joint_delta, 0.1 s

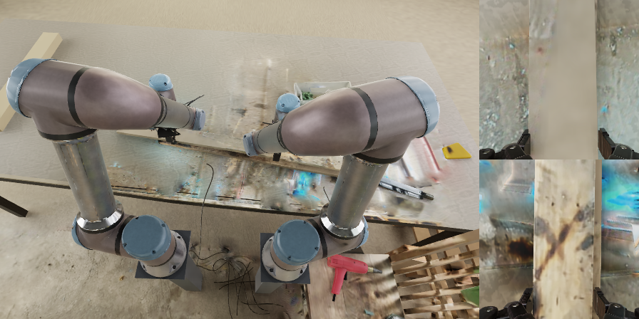R joints -71 -104 -133 -33 90 -61, 437 -201 33, 1 0 -100, -99 17 -1, 73. L joints 80 -68 121 -142 -91 -90, 511 242 32, 0 0 -100, -99 17 0, 78. Camera -189 -41 976, 53 0 -85, 3 -100 2

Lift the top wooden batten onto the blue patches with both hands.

R501498499499500501459 L500502501499499500459
